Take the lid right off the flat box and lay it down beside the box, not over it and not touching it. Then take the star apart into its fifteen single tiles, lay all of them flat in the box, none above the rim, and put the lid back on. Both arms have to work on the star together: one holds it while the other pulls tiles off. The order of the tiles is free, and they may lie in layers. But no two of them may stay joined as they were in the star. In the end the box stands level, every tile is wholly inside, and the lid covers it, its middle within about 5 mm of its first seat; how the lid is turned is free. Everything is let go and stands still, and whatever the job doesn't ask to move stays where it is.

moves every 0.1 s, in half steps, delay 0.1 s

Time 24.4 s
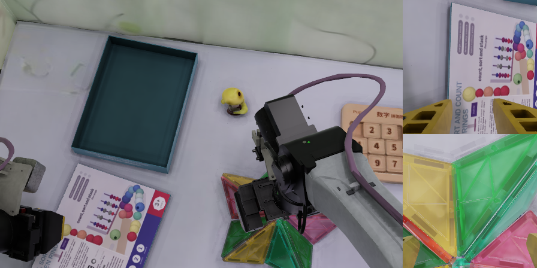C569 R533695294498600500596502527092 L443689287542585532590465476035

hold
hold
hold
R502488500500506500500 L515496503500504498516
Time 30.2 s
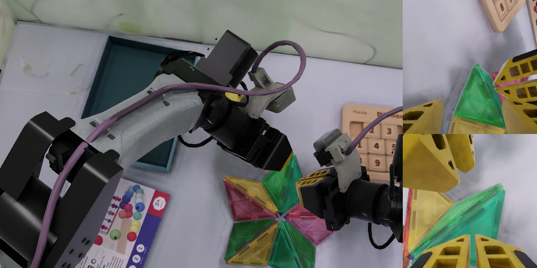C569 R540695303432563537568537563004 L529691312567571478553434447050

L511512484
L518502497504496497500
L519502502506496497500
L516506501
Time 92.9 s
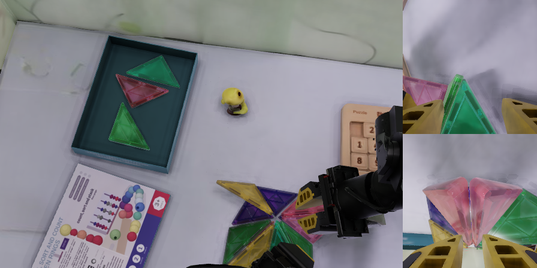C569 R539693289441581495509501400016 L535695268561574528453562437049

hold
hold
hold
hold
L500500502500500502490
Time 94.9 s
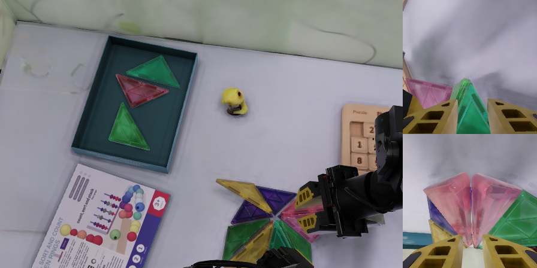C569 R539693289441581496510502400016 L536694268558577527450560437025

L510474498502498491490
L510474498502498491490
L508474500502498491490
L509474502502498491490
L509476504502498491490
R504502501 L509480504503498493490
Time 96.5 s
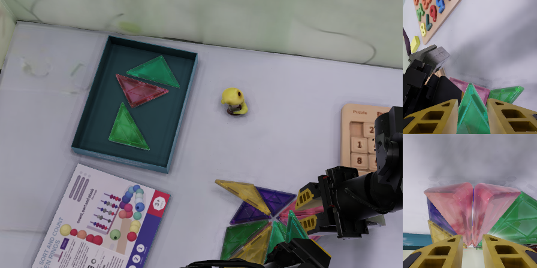C569 R539693288441581495510501400016 L541681270567567533462569439024

L467572478489508525490
L467572476489508525490
L467570478489508525490
L470564479490506522490
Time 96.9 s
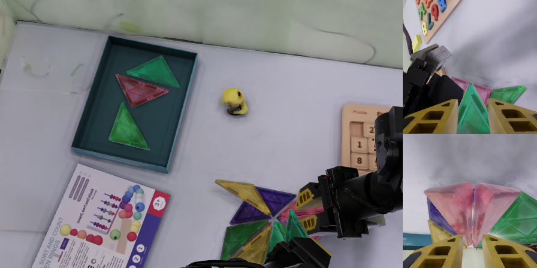C569 R539693288441581495510501400016 L540683270565569533459567438024

L479544484493506516490
L490520490495504507490
L499502494
L504498497
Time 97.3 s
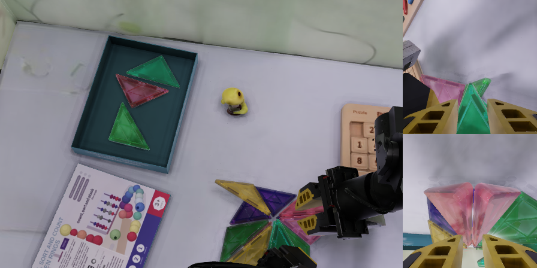C569 R539693288441581495510501400016 L536689268560575529453562437024

L502496500
L502496502
L502496502
L502496502
L502496502
L502496502
L502496502
L502496502
L502496502
L502496502
L502496502
L502496502
L502496502
L494490499
L487482496
L473470497
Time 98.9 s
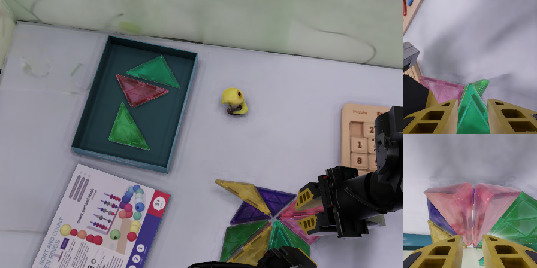C569 R539693288441581495510500400016 L536689268560575528453562437024

L461462499
L465474499
L471494499
L479512498498500509490
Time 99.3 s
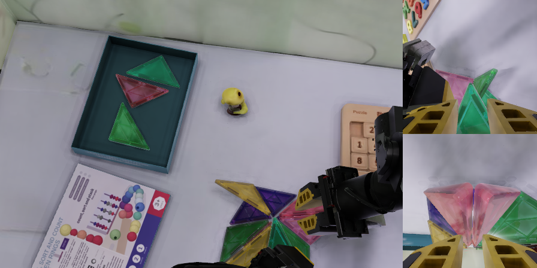C569 R539693288441581495510500400016 L534682267563572529455564438024

L482516500497500507490
L485512499
L488510500
L490506500
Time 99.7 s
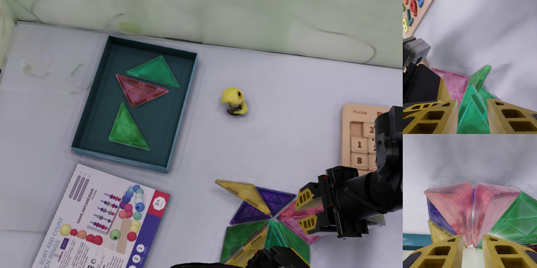C569 R539693288441581495510500400016 L533684267562574528453563438024

L494500501
L496498503
L498496502
hold
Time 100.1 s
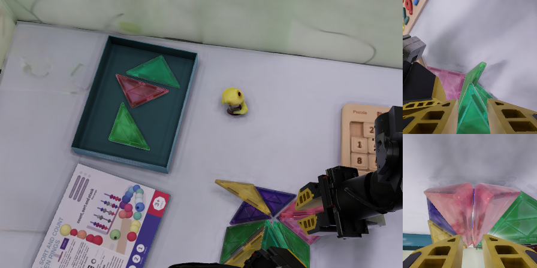C569 R539693288441581495510500400016 L532684267561574528453562437024

hold
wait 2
L494490511498496502490
L486480521497494505490
L474460544492488510490
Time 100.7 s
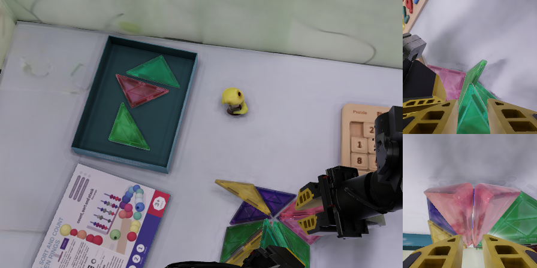C569 R539693288441581495510501400016 L530684268559576528453561436024

L469440559488486511490
L464436566486486513490
L457448561487488515490
L451464552483492520490
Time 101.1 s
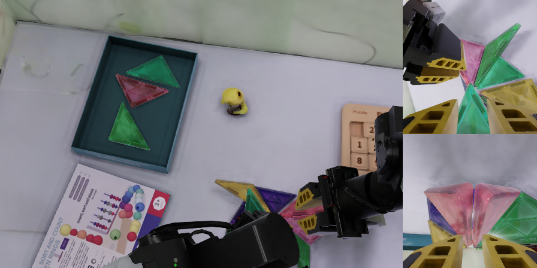C569 R539693288441581495510501400016 L526675279554578530458557429024

L461480530485496517490
L462482534485496515490
L461484540485496515490
L456480555483492518490
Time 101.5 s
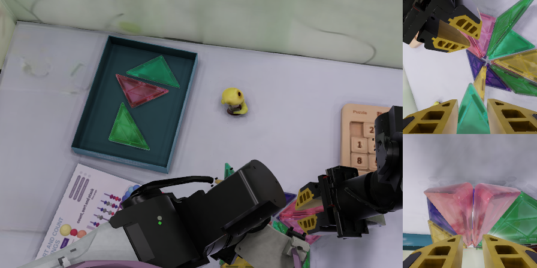C569 R539693288441581495510501400016 L519671288547583528460549423024

L468486545487496515490
L467496541485496515490
L461504542481496518490
L456504557481492518490
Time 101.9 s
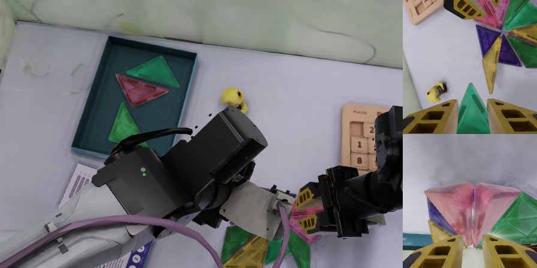C569 R539693288441581495510501400016 L512667297541587527463543417024

L468502547485496515490
L466508543485496515490
L464512546483496516490
L457516559481492516490
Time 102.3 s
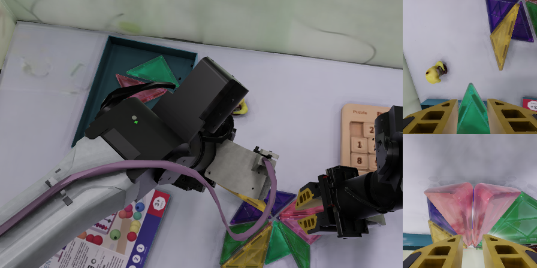C569 R539693288441581495510501400016 L506666307533591524466535413024

L466514547484494513490
L468520543482496514490
L466526543480496514490
L458530557480492514490
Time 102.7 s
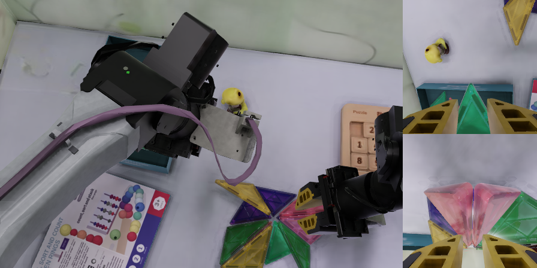C569 R539693288441581495510501400016 L499668317526594520470528409024

L464530546482492512490
L467534541482494514490
L467540541480494514490
L462546554481490516490
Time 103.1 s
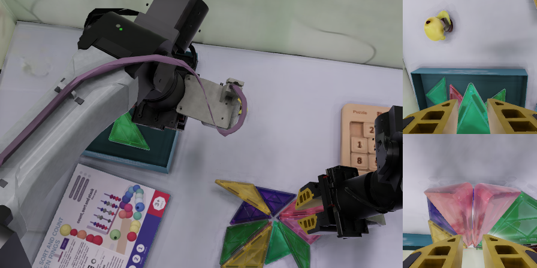C569 R539693288441581495510501400016 L493671327520597516475520405024

L465544541482492514490
L465550537483492516490
L465554537483492516490
L462562546481490518490
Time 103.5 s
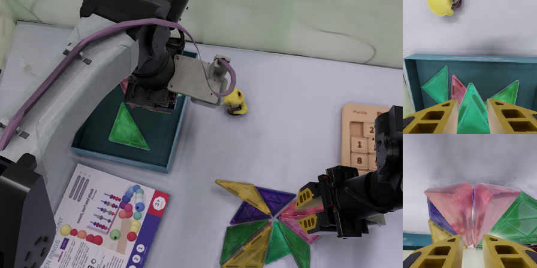C569 R539693288441581495510501400016 L488677335515598510480513403024

L458574545480488520490
L460574536480488520490
L471560520483492518490
L478552510485492515490
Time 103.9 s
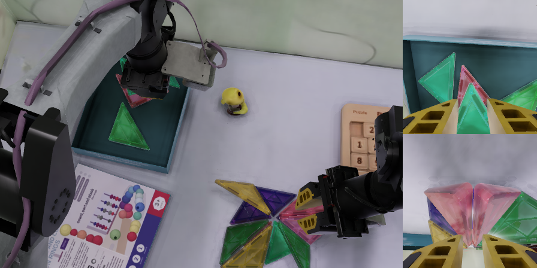C569 R539693288441581495510501400016 L483686344508600505486506401024

L482546503486492513490
L486538501488494511490
L487542496490494510490
L491542494491496508490
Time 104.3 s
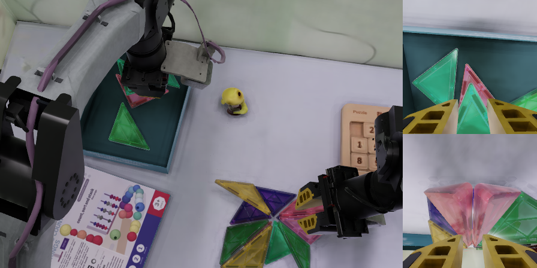C569 R539693288441581495510501400016 L481691346505600502487503401024

L493542493491496508490
L492544491491496508490
L492548491489496508490
L490550490489498506490
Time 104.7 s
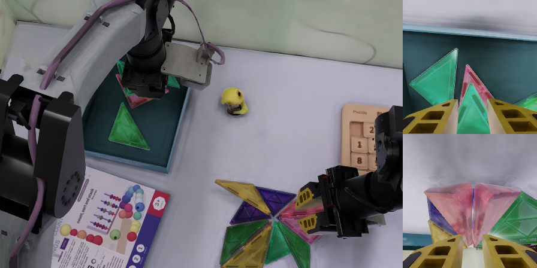C569 R539693288441581495510501400016 L481693347504600503488503401024

L490550490489498506490
L490546490489498506490
L492540491491498506490
L492538491491498506490
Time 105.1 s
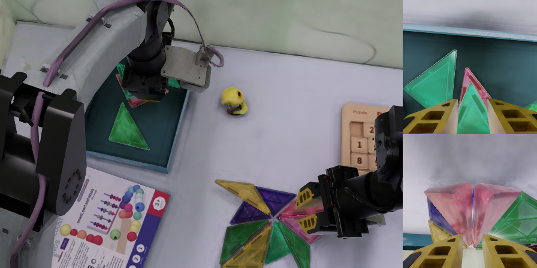C569 R539693288441581495510501400016 L480695347504600502488503401024

L492536489489498506490
L491534487489498506490
L491532487489498506490
L491530487489498506490
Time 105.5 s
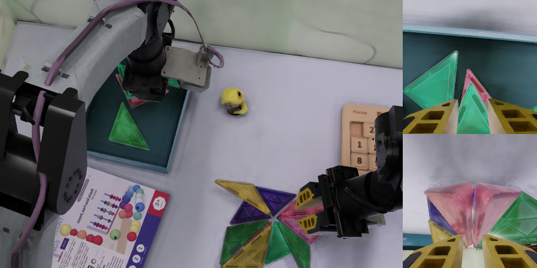C569 R539693288441581495510501400016 L480696347504600502488503401024

L491530487489498506490
L491530487489498506490
L492526489491498506490
L495512493495498505490
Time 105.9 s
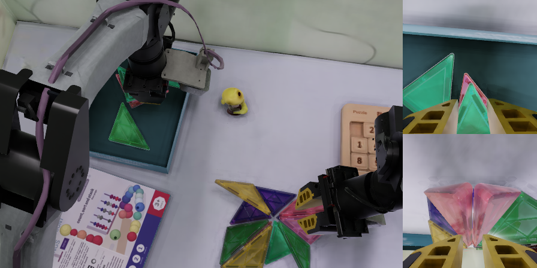C569 R539693288441581495510501400016 L480700346503600499488500401024

L495502497
L497496496
hold
hold
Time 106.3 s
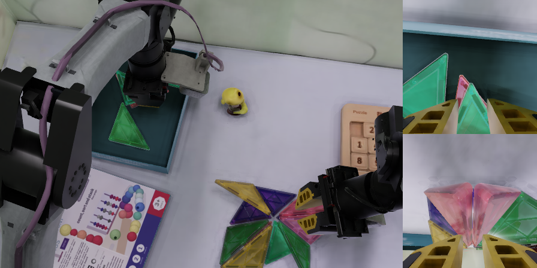C569 R539693288441581495510501400016 L479700346501600498489498401024

hold
L502496502
L503496504
L503496504
L503498504
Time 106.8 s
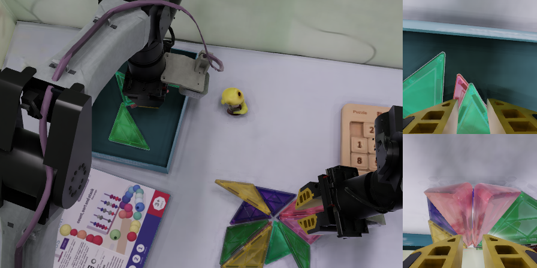C569 R539693288441581495510501400016 L479700346501600498490498401024

hold
hold
hold
L502500502502500500516
L502500502502500500516
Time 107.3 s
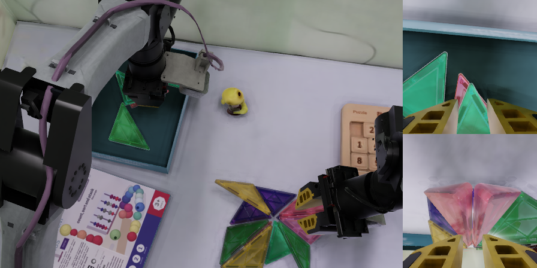C569 R539693288441581495510501400016 L479700346501600498490498401026

L502500500502500500512
hold
hold
hold
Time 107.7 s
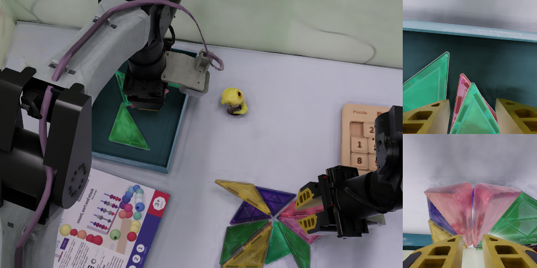C569 R539693288441581495510501400016 L479700346501600499490499401039

L500488498
L499476496
L498456498
L500440498
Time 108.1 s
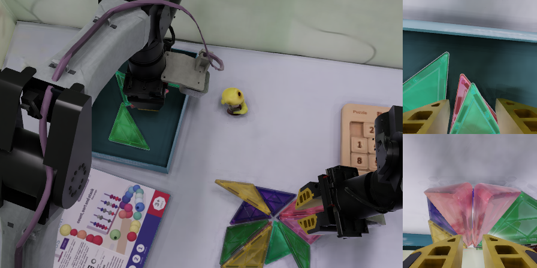C569 R539693288441581495510501400016 L479700346501600498490498401039

L507434495499492496491
L513436481497484493491
L524438457491468485495
L539432439490456480500
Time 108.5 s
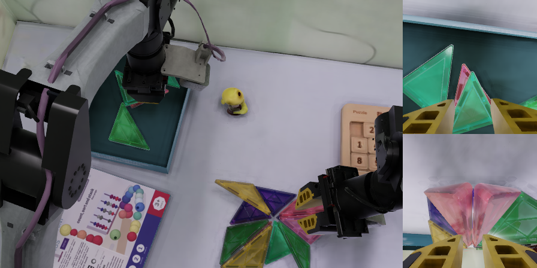C569 R539693288441581495510501400016 L479695346501600497495497400030

L558432421488444472500
L568440407484438471500
L575450402483434467500
L576458410483430467500
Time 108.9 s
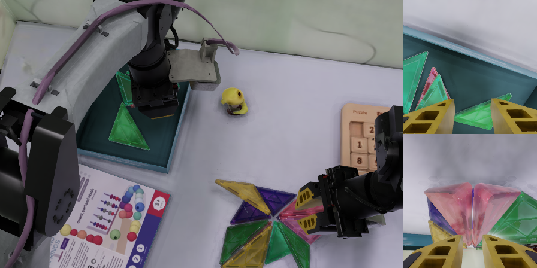C569 R539693288441581495510501400016 L485687334511599493520491402030

L577462414485428466500
L578462422487426466500
L580464421487426464500
L581466425487426464500
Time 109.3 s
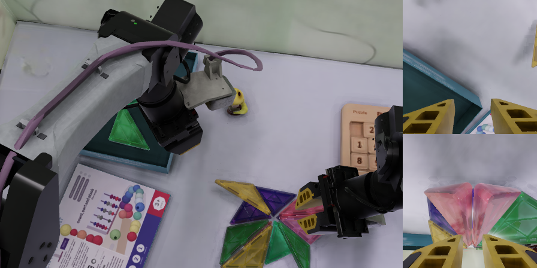C569 R539693288441581495510501400016 L494684318524597491549480415030

L582470427488426462500
L584474431488426462500
L584476431488426462500
L585476436488426462500
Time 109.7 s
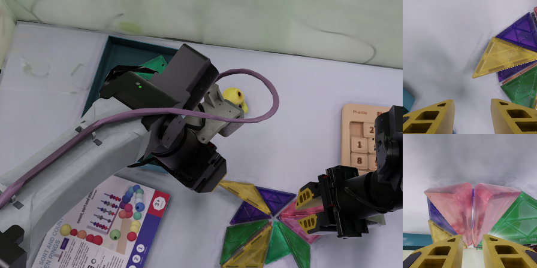C569 R539693288441581495510501400016 L504684301539592496574466442030

L586480438488424462500
L585482443488422462500
L583486447488420462500
L582486451491420463500
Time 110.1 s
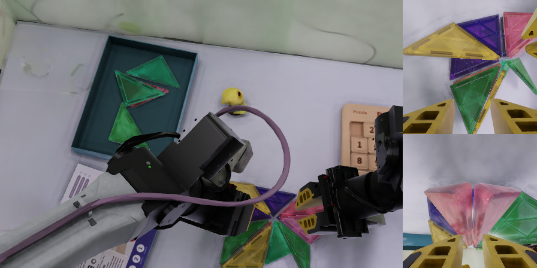C569 R539693288441581495510501400016 L514685285550587504584453471030

L581490458490418461500
L584492461492416461500
L578498473492418461500
L576500483495422462500
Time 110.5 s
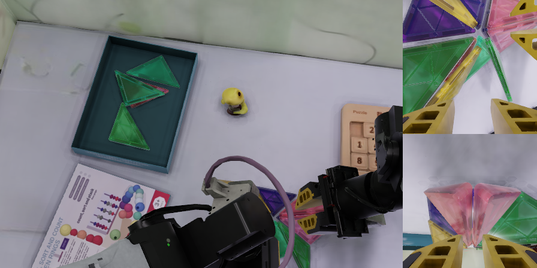C569 R539693288441581495510501400016 L523688273555583514583445498030

L564506504495432466500
L554510516497442472500
L535498524500460478500
L525488524503474483500
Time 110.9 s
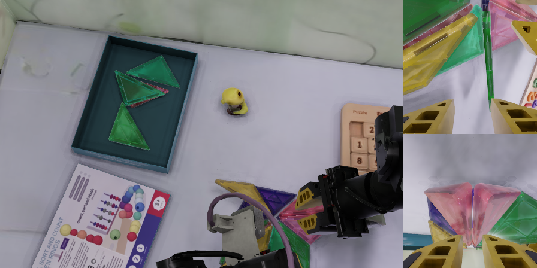C569 R539693288441581495510501400016 L531693270557578528574437525030

L518482517506486487500
L514486511506492491500
L512488508505496493500
L511490506505498493500
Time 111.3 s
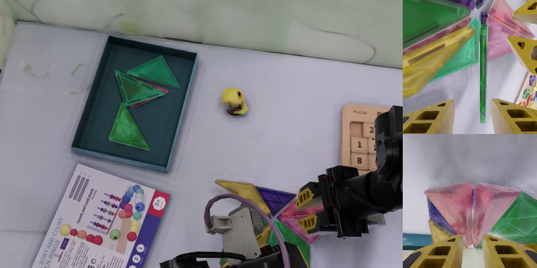C569 R539693288441581495510501400016 L532692271558576531570435529030

L509492504505498495500
L507496503
hold
hold
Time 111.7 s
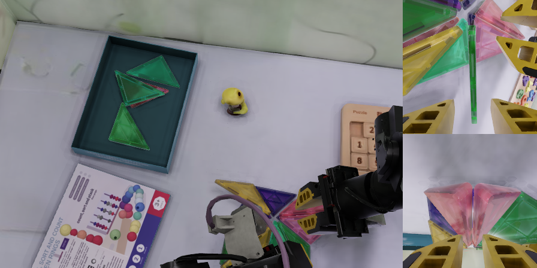C569 R539693288441581495510501400016 L534690272560573533568432528030

hold
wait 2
L510504498501500504500
L520508496
L520504496
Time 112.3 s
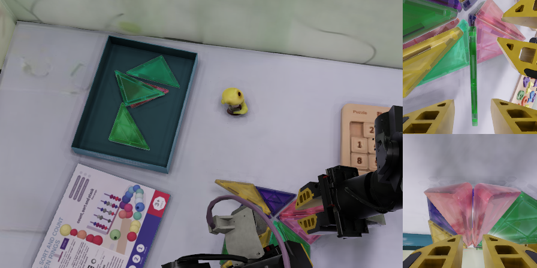C569 R539693288441581495510501400016 L534692272558574534569433528030

L523498502
L520496508
L522498510
L522500510
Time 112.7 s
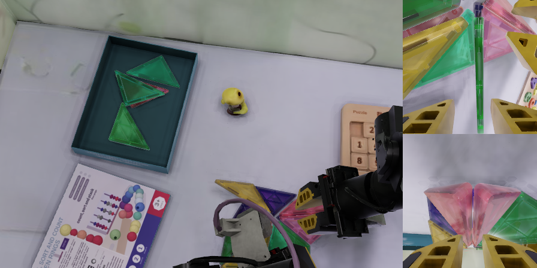C569 R539693288441581495510501400016 L535694271557575533570434528030

L523498512
L525494511
L520494510503498495491
L518492511503500495491
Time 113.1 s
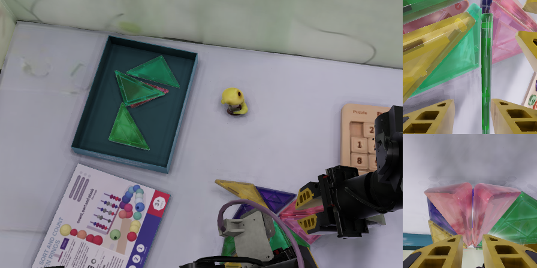C569 R539693288441581495510501400016 L537697272557576533571435528028

L514490509503500495495
L512490508
L510488508
L510490508
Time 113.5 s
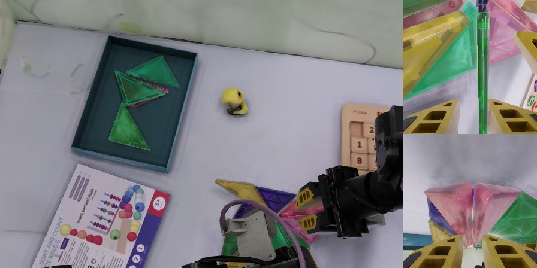C569 R539693288441581495510501400016 L538697272557575534570434528022

L509490506
L509490506
L507492507
L503496506
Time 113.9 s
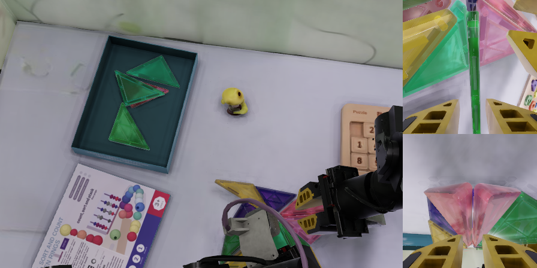C569 R539693288441581495510501400016 L539696272558574534569433527022

hold
hold
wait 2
L498502498498500500495
R500502500 L498502498498500500495
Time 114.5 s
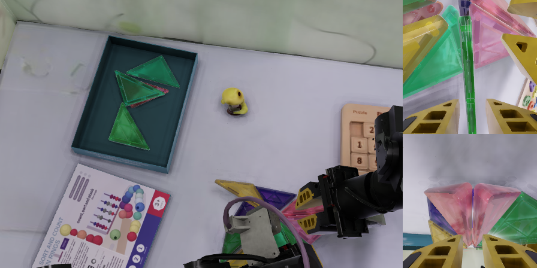C569 R539693288441581495510501400016 L539696273558574534569433527020

L498502498498500500481
L498502498498500500483
hold
hold
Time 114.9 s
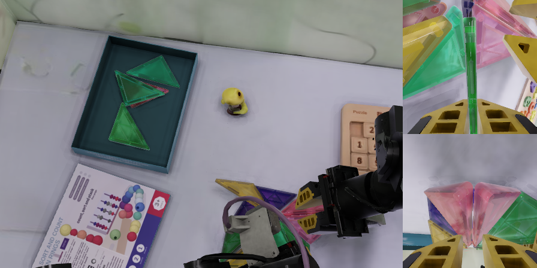C569 R539693289441581495510501400016 L539696273558574534570433527005

hold
L504496497
L506492499
L510486498
L514482499
L512482500
L512482500
L512484500
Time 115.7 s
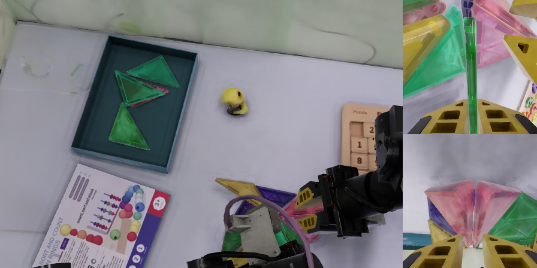C569 R539693289441581495510501400016 L539696273556576534571435527005

L514482499501500494496
L514484499501500494496
L514484499501500494496
L512484500501500494496
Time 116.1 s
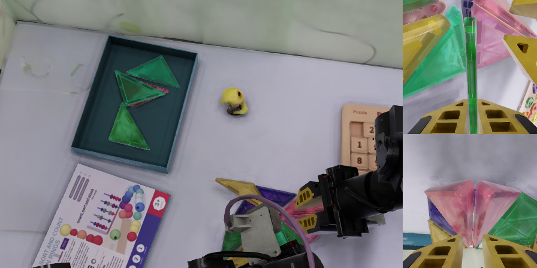C569 R539693289441581495510501400016 L539696273556576534571435527005

L512484500501500494496
L512486500501500494496
L510486500501500494496
L508490500
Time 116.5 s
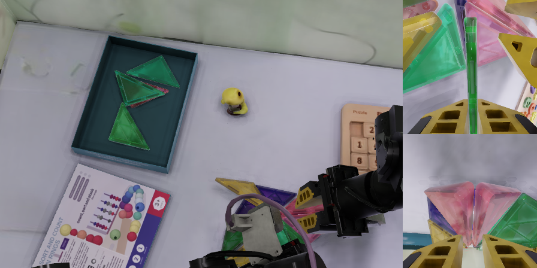C569 R539693289441581496510502400016 L541693274558574534569433528005

L491506498
L485514497
L485514497
L485512497
L485512497
